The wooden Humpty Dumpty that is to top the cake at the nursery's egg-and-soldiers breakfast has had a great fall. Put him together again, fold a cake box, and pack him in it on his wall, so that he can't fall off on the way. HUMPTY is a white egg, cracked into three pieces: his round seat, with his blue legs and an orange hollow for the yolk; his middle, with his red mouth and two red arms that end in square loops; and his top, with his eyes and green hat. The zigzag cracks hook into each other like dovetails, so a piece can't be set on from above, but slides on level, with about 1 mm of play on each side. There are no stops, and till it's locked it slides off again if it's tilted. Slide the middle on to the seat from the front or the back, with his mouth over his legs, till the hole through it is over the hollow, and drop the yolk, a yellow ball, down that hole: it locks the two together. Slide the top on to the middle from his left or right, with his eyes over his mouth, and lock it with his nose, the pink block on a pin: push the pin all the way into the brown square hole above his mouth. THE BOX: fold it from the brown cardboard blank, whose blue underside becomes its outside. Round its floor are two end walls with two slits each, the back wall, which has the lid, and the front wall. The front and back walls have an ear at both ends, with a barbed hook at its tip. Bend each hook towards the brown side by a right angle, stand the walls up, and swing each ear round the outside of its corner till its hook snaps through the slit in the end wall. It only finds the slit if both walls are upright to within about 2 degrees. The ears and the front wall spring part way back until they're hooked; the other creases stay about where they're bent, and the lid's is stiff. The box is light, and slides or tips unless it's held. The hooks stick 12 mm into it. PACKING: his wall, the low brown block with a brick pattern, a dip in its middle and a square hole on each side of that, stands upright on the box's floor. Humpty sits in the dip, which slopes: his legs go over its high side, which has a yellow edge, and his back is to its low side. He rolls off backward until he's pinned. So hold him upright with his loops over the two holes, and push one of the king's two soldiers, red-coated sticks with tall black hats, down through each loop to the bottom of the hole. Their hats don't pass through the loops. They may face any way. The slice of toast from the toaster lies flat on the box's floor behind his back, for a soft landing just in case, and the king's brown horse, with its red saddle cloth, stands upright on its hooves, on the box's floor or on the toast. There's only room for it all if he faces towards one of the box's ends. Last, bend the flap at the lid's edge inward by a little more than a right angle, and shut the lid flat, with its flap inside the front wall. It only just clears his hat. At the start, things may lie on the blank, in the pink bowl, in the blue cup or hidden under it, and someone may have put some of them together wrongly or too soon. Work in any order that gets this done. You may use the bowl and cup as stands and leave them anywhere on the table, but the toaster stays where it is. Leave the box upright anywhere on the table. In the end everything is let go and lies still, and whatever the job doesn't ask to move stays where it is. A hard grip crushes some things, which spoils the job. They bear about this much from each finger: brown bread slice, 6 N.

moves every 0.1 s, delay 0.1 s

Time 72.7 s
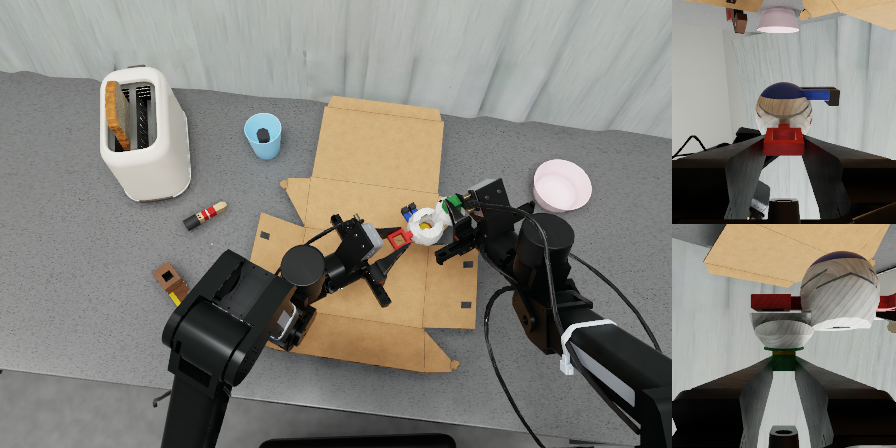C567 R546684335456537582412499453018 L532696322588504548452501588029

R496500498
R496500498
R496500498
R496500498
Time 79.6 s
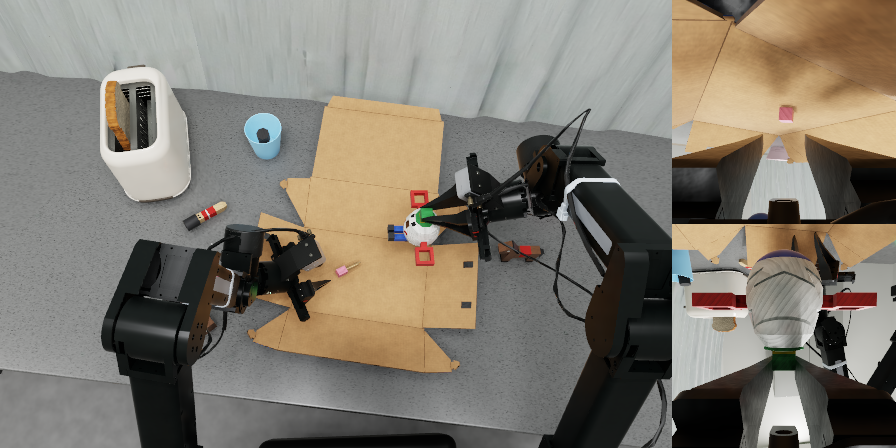C567 R534684327406535500500500400018 L499733317575561527461507592036

L515512507504491500500
L511508510504492500500
L507506509504493500500
L503503506503495500500
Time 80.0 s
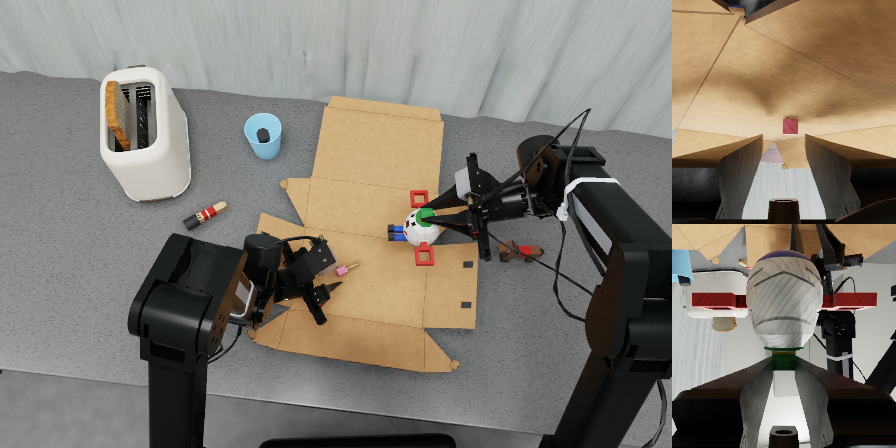C567 R534684327406535500500500400018 L504737318573560534455504589036

L502502506502497500500
L503503506
L504504506
L505504505501498501500
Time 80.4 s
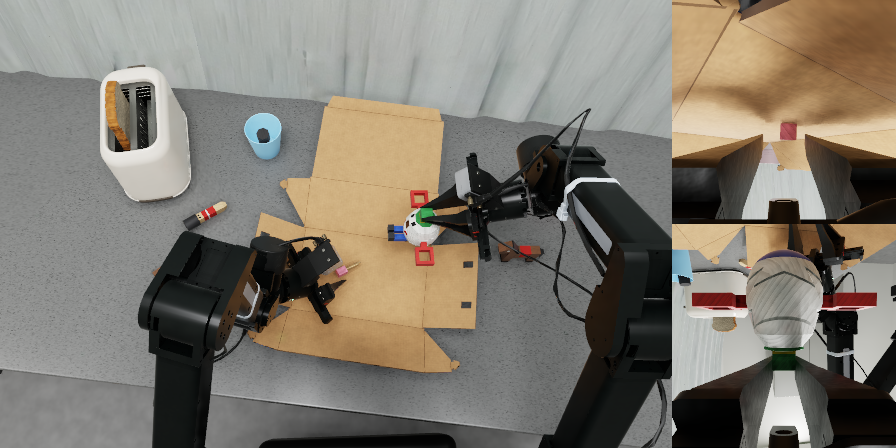C567 R534684327406535500500500400018 L506739320572559536453504588036

L504504506501497501500
L503504505
L500502505502498501464
L499500504502499500464
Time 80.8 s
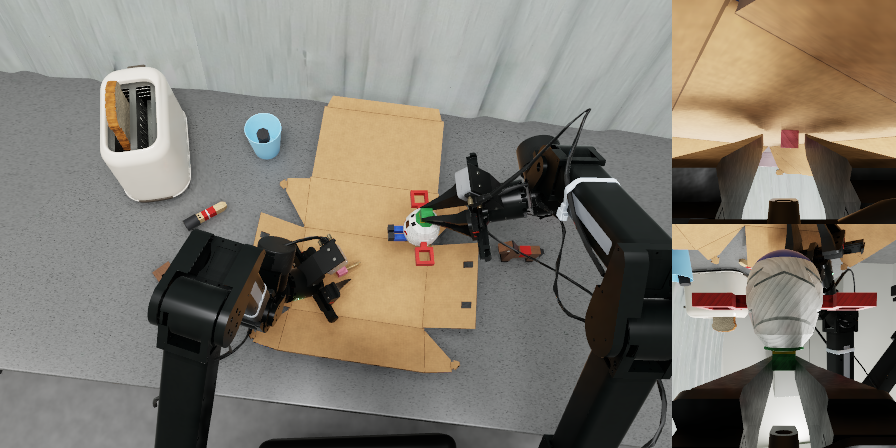C567 R534684327406535500500500400018 L508741320571559537452504587021

L499499503502499500479
L499499502501499500487
L499499502501499501487
L499499502501499501487
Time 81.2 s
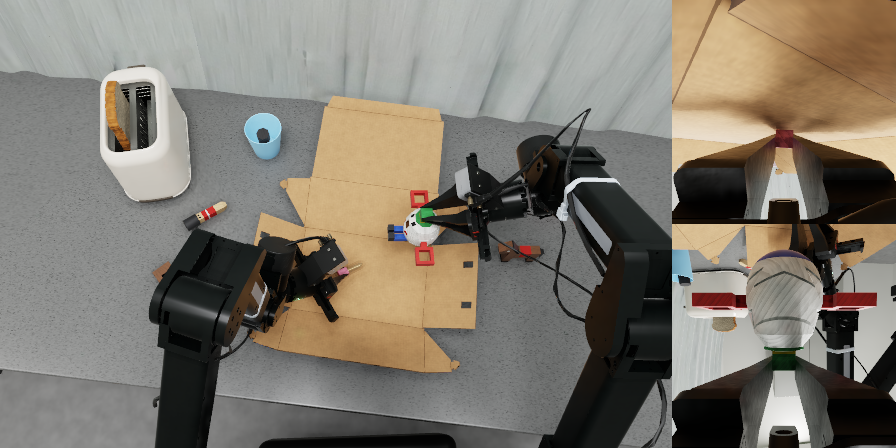C567 R534684327406535500500500400018 L508741321571559538451503587014

L499499502
L499499502
L499499502
hold
